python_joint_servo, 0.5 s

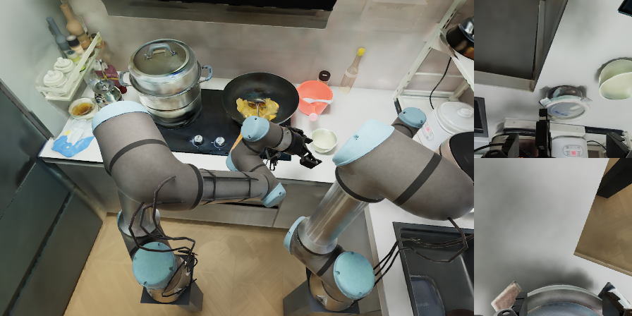R joints 49 -81 120 -129 -90 -58, 440 -487 73, -1 1 -100, -30 95 1, 75. L joints 34 -77 121 -185 -106 13, 405 -216 221, 19 -76 -62, 97 24 0, 87. Camera -162 49 1031, 55 1 -84, 4 -100 1
right.servo_j([0.857, -1.413, 2.099, -2.250, -1.572, -1.021])
right.gripper.move(0.075)
left.servo_j([0.590, -1.342, 2.120, -3.225, -1.846, 0.225])
left.gripper.move(0.087)

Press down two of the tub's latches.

right.servo_j([0.820, -1.412, 2.165, -2.323, -1.571, -1.027])
right.gripper.move(0.087)
